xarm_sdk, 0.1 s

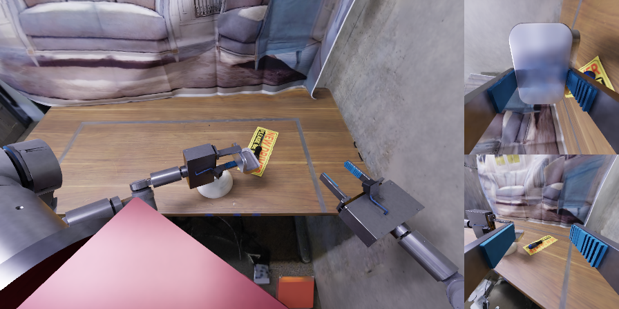R 454 -2 269, 47 88 -7, 88 -47 1, 74. L 418 282 169, 84 -53 -9, -8 4 -100, 62. Base. Head 34 52. Camera 45 43 735, 52 35 -78, 56 -83 0
right.set_servo_cartesian([454.1, -2.0, 269.1, 170.9, -86.1, 70.8])
right.set_gripper_position(846)
left.set_servo_cartesian([417.9, 282.1, 169.3, -95.4, -0.4, -121.9])
left.set_gripper_position(714)
base.move(0.0, 0.0, 0.0)
head.move(34.3, 51.6)

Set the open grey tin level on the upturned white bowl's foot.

right.set_servo_cartesian([454.2, -2.2, 269.1, 170.3, -86.1, 71.4])
right.set_gripper_position(850)
left.set_servo_cartesian([392.5, 320.1, 163.4, -95.2, -0.1, -123.7])
left.set_gripper_position(634)
